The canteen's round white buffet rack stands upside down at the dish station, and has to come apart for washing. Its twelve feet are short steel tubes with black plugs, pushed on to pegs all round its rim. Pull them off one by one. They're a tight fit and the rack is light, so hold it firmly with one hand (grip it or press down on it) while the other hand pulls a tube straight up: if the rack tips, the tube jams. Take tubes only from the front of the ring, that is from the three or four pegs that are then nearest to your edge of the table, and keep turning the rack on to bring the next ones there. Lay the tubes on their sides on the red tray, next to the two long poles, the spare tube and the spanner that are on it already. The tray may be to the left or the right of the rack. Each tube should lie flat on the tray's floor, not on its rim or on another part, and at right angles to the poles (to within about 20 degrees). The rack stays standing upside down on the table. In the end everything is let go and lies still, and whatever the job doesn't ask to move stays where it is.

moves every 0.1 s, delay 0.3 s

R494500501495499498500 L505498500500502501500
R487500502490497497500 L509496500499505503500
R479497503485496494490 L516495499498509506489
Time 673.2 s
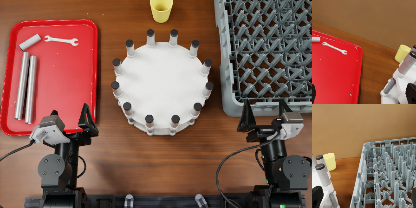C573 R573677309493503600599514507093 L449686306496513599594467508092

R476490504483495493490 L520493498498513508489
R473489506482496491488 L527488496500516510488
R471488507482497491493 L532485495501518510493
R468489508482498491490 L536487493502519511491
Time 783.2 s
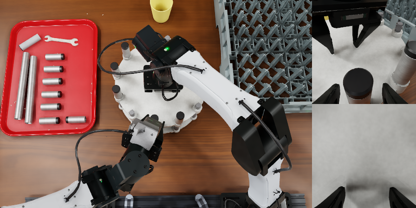C573 R507703326492599510600508503047 L505692300541534585590499456045

R516550484489500490500
R516550484489500490500
R517550484488500490500
R517550484488500490500 L499499500500500500475
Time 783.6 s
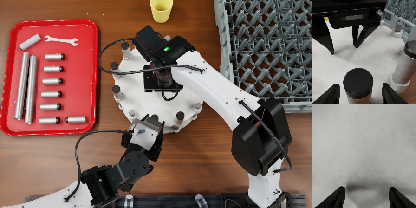C573 R507703326492599510600508503047 L505692299542533585590500456045

R516550484488500490500 L499498501500500500475
R516550484488500490500 L499499501500500500478
R516550484489500490500 L499499501500500500487
R516550485489500490500 L500494502501499499488
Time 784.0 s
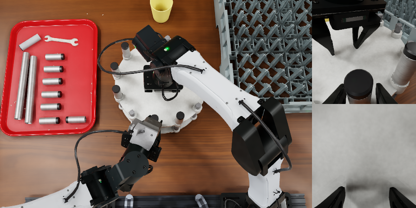C573 R507703326492599510600508503047 L505691300542533585590500456027

R517550484488500490500 L501490503502499497489
R517550484488500490500 L503483504503499495490
R516550484488500490500 L504477505504499494490
R517550484488500490500 L504469505504498493490
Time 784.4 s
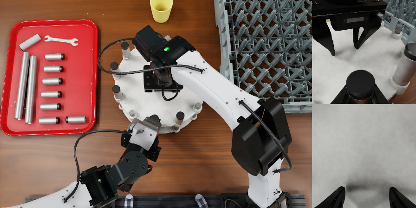C573 R507703326492599510600508503047 L505691300542532585590499456022

R516550484489500490500 L503462505504498493490
R517550484488500490500 L503456505504498493490
R518551485488500490500 L504451505505498492490
R518551486489500490500 L506452506506498490490
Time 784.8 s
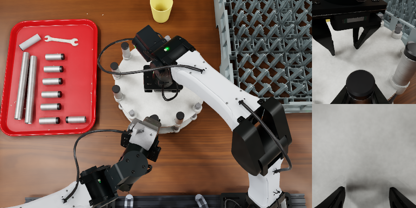C573 R507703326492599509600508503047 L505691299542534584590500456022

R519551487489500489500 L507452507507498488490
R520551487489500489500 L507453508508497487490
R520551488489500489500 L507453508508497488490
R520551487489500489500 L507453508508497488490
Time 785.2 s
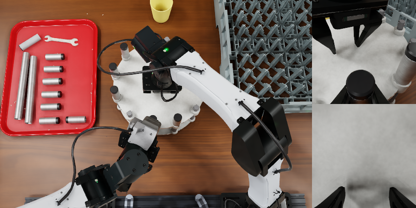C573 R506703325490599508600510503047 L504691299540538583589503455022

R519551487489499489500 L507453508508497488490
R519551487489499489500 L507456508507497489490
R519551486489500489500 L506464508506498491490
R519551486489500489500 L503489503
R519551486489500489500 L499518499497500505490
